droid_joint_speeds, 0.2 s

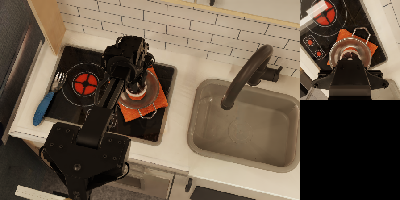R joints 1 17 13 1 58 -60, 344 15 67, 1 0 -100, 88 -48 1, 13. Camera 2 -102 872, 36 9 -93, 24 -97 0

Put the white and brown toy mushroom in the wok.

[0.02, 0.05, 0.04, -0.03, -0.13, 0.04, 0.40]
